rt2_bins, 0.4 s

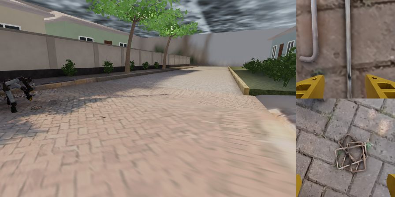R 272 -355 302, 47 1 -88, -1 -100 -2, 93. L 309 162 61, 33 -18 -93, -47 -88 0, 42. Camera -216 -3563 759, 69 69 -22, 71 -71 0

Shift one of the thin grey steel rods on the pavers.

0 128 128 128 128 128 128 0 124 130 109 128 127 128 142
